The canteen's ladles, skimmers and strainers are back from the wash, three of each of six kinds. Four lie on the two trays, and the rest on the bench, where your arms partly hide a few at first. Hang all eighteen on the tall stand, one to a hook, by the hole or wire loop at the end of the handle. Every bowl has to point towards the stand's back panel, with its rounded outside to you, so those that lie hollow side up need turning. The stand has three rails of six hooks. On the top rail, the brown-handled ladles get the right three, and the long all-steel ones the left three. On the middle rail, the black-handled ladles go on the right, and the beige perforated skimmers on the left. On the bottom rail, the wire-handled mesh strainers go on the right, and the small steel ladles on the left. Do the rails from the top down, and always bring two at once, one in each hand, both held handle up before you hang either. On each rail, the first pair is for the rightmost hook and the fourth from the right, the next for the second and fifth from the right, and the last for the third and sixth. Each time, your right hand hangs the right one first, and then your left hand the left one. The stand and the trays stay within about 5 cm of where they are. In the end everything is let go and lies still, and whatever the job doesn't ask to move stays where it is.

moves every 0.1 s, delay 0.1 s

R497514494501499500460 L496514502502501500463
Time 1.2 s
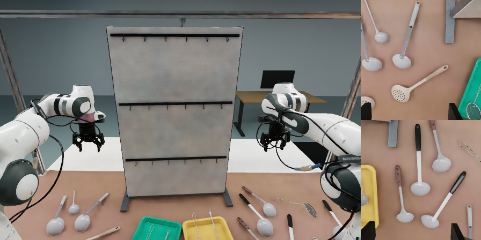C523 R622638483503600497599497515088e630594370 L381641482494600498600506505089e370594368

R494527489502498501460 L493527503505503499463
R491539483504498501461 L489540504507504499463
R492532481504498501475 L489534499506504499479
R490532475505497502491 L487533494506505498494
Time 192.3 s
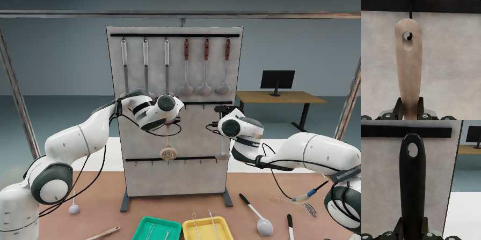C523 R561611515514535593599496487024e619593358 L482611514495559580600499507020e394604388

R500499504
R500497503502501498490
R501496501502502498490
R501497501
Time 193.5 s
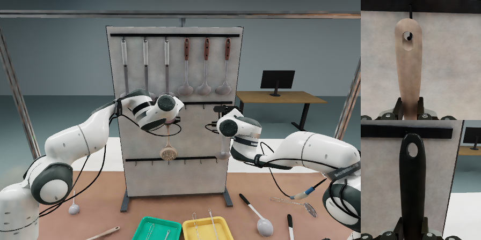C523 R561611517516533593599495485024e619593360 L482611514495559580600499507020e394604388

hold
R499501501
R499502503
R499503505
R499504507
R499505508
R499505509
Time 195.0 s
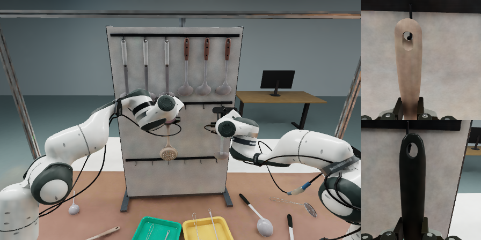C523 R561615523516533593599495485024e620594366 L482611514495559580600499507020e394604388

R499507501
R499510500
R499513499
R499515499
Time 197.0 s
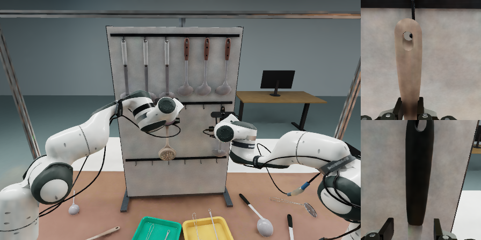C523 R559621522515534593599494486051e620594367 L480613516493558581600501508020e394604388

R503482478 L503504512
R504482476 L503503512
R505482476 L503503510
R505482476 L503503509
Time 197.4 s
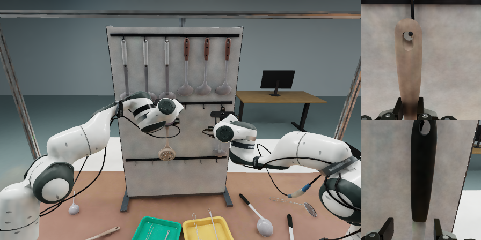C523 R557619519515534593599495486051e620594364 L480615517493558581600501507020e394604389

R505483476 L503505508
R506483477 L504508507
R506483477 L504510506
R507482477 L503511505
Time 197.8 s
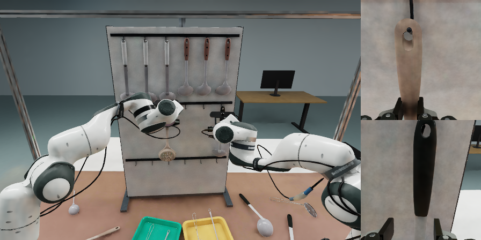C523 R556618515515534593599495486051e619594361 L480616519494558581600501507020e394604390

R507482477 L503510503
R507482477 L503510502
R507482478 L503509501
R507483478 L502509501
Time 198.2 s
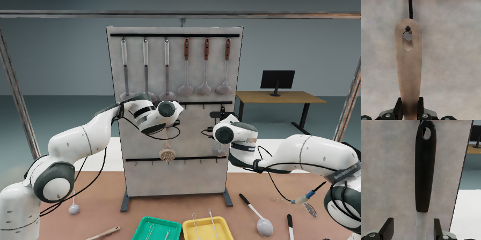C523 R556617512515534593599495486051e618593358 L480617519494557582600500507020e394604390

R508484480 L502509500
R508484481 L502509500
R509484481 L502509500
R508484482 L501508499
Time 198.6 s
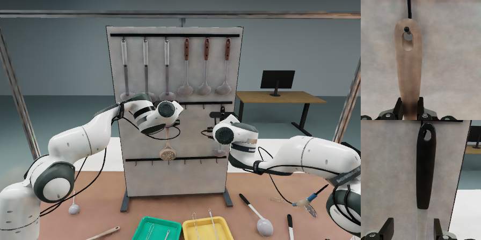C523 R555616509515534593599495486051e618593355 L481617520495556582600500507020e394604390

R509484484 L501508498
R509485486 L501508498
R509486487 L501508498
R509487488 L501508498
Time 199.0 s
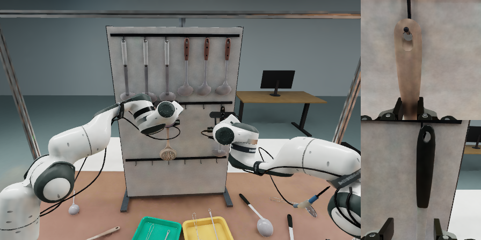C523 R555615508515534593599495486051e618593353 L481617520495556582600500507020e394604390

R509487489 L501508498
R507487490 L501508498
R505490492 L501508498
R502496495 L501508498
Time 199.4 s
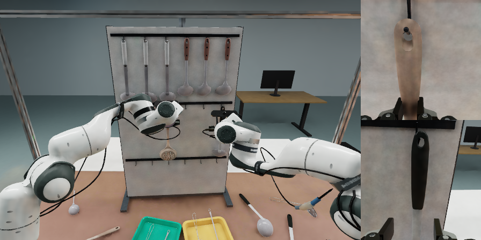C523 R557612506516533593599494485051e618593350 L481617520495556582600500507020e394604390

L501508498
R498503502 L501508498
R497503503 L501508498
R497501504 L501508498
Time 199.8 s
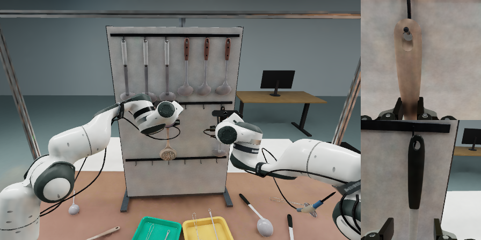C523 R558612504517533593599494484051e618593348 L481617520495556582600499507020e394604390

R497501504 L501508498
R497501504 L501508498
R497501503 L501508498
R497501503 L501508498
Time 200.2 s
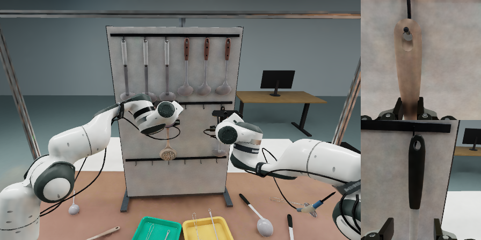C523 R558612504516533593599494485051e618593348 L481617520495556582600499507020e394604390

R498501503 L501508498
R498501503 L501508498
R498501503 L501508498
R498500502 L501508498
R498498502 L501508498
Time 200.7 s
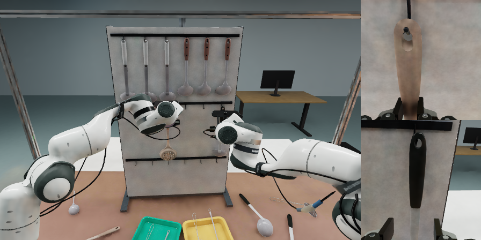C523 R558613505516533593599494485051e618593349 L481617520495556582600499507020e394604390

R499497501 L501508498
R499497501 L501508498
R499498501 L501508498
L501508498
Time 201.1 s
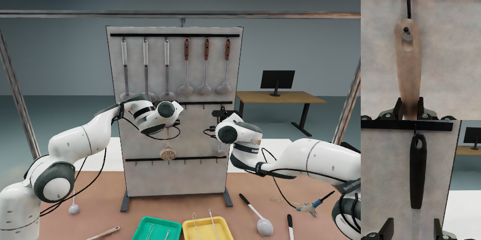C523 R557612505516533593599495485051e618593349 L481617520495556582600499507020e394604390

L501508498
L501508498
L501508498
L501508498
L501508498
L501508498
L501508498
L501508498
L501508498
R503495510508498500500 L501508498
R505490520516495501500 L501508498
R506487529522492503500 L501508498
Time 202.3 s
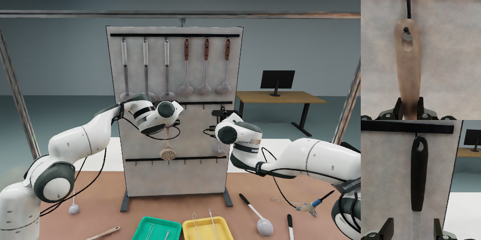C523 R557609507515527595599494487051e618593351 L481617520495556582600499506020e394604390

R507492532523490504500 L501508498
R507497530519491504500 L501508498
R504499526515492504500 L501508498
R499498519510494503500 L501508498
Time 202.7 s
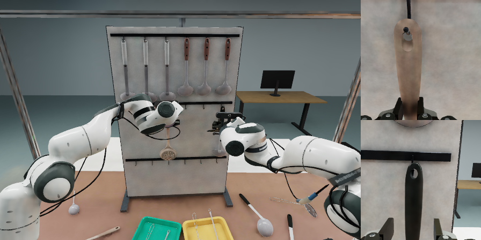C523 R561607517507504600600498493051e618593355 L481617520495556582600499506020e394604390

R495497516506495503500 L501508498
R494498514503497502500 L501508498
R495498512502498502500 L501508498
R496499509 L501508498
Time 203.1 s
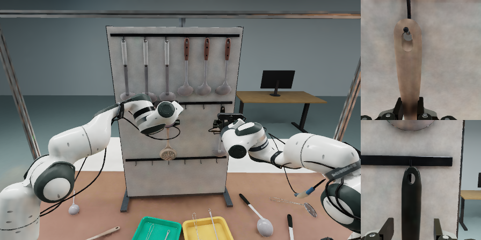C523 R561606522503500600600500497051e619593360 L481617520495556582600499506020e394604390

R498500509 L501508498
R498500509 L501508498
R499500509 L501508498
R498501510 L501508497
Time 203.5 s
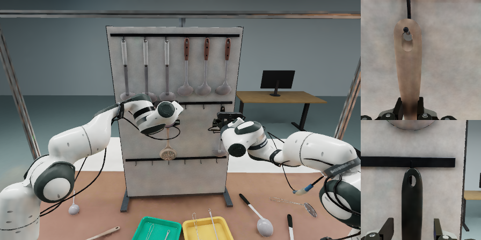C523 R560605524503499600600500497051e620594363 L481617520495556582600499506020e394604390

R498501508501499501460 L501508497
R498501505501499500460 L501508497
R498501503501499500460 L501508497
R498500501501499500464 L501508497
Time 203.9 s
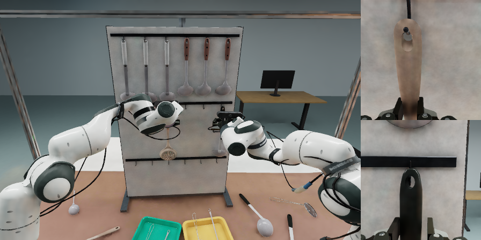C523 R560606526503499600600501497024e621594365 L481617520495556582600499506020e394604390

R499501500501500500476 L501508497
R499500500501500500476 L501508497
R499500500501500501476 L501508497
L501508497
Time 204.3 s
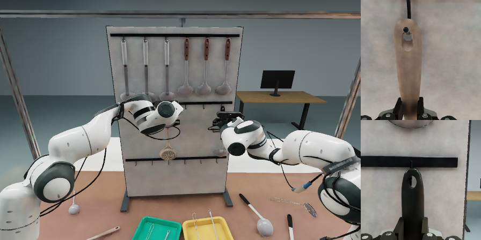C523 R560606526503499600600500497024e621594365 L481617520495556582600499506020e394604390

L501508497
L501508497
L501508497
L501508497
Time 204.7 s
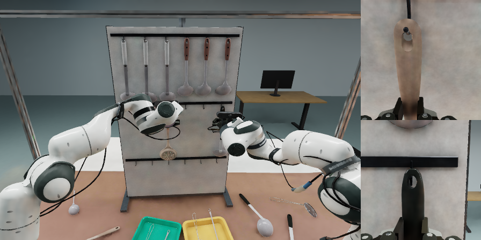C523 R560606526503499600600501498024e621594365 L481617520495556583600499506020e394604390

L501508497
L501508497
L501508497
L501508497
L501508497
L501508497
L501508497
R500502501494500499490 L501508497
R499503503488500499490 L501508497
R498505505486500498490 L501508497
R498504507488499499490 L501508497
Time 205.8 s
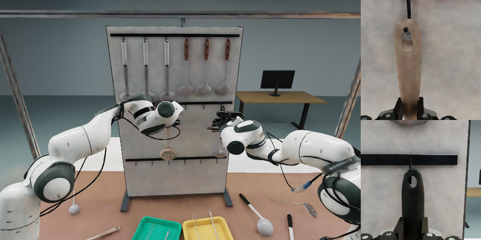C523 R560606526505505600600500495024e621594366 L481617520495556583600499506020e394604390

R497504508492498499490 L501508497
R497503508494497500490 L501508497
R497505506496497500490 L501508497
R498506504497497500490 L501508497
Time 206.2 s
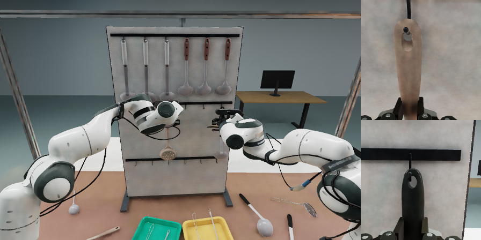C523 R560608528504510599600500496024e621594367 L481617520495556583600499506020e394604390

R498505502497498500490 L501508497
R498507501497498500490 L501508497
R498510501497498500490 L501508497
R498510501497498500490 L501508497
R498510501497498500490 L501508497
R498510501497498500490 L501508497
R498510501497498500490 L501508497
R498510501497498500490 L501508497
R498510501497498500490 L501508497
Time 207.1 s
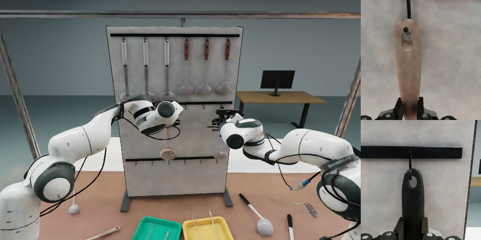C523 R560608528504510599600500496024e622594368 L481617520495556583600499506020e394604390

R498510501 L501508497
R498510501 L501508497
R499510501 L501508497
R499510501 L501508497
R499510501498499500527 L501508497
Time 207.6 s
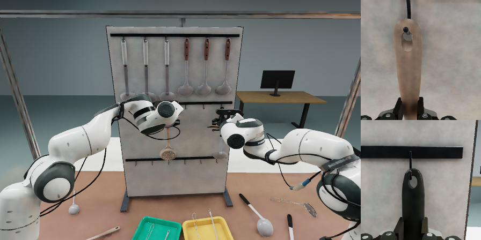C523 R560608528503511599600500497024e622594368 L481617520495556583600499506020e394604390

R499510501498499500527 L501508497
R499510501498499500527 L501508497
R499508501498499500520 L501508497
R499500499500500500508 L501508497
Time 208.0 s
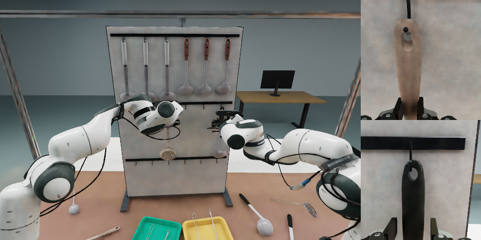C523 R560612529502513599600500498051e622594369 L481617520495556583600499506020e394604390

R499494497 L501508497
R499491496 L501508497
R500491496 L501508497
R502491497 L501508497
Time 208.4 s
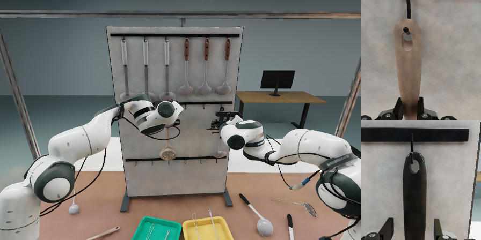C523 R559612529501514599600501499051e622595370 L481617520495556583600499506020e394604390

R503493497 L501508497
R503495498 L501508497
R502497498 L501508497
R502498486 L501508497
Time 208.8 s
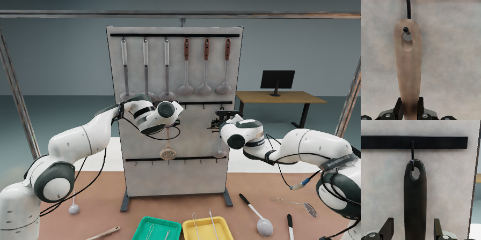C523 R559610529502512599600501498051e622594368 L481617520495556583600499506020e394604390

R502498474 L501508497
R502499465 L501508497
R503500461 L501508497
R504501463 L501508497
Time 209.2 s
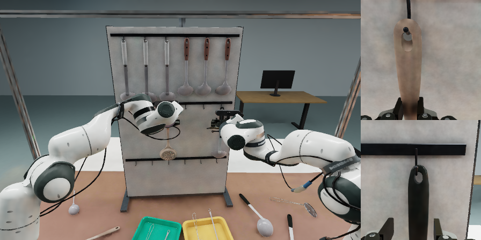C523 R558608523502511599600500498051e620594363 L481617520495556583600499506020e394604390

R505504473 L501508497
R505506478 L501508497
R504509483 L501508497
R503509485 L501508497
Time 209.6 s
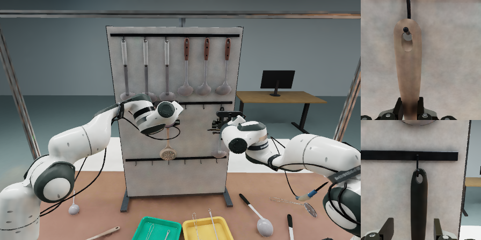C523 R559606516503510599600499497051e618593355 L481617520495556583600499506020e394604390

R502509486 L501508497
R501508486 L501508497
R501507486 L501508497
R501507486 L501508497
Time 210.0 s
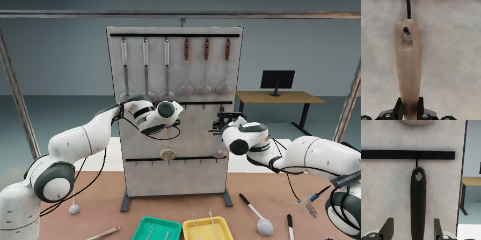C523 R559606513503510599600500497051e618593351 L481617520495556583600499506020e394604390

R501508488 L501508497
R501508491 L501508497
R501509494 L501508497
R501509496 L501508497
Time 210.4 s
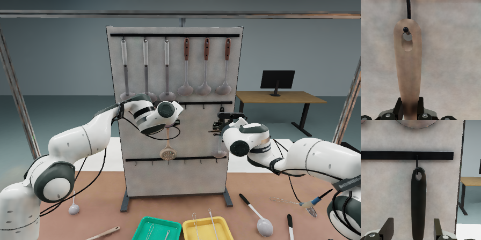C523 R559606511503510599600500497051e617593349 L481617520495556583600499506020e394604390

R501509497 L501508497
R501509497 L501508497
R501507497 L501508497
R500504497 L501508497
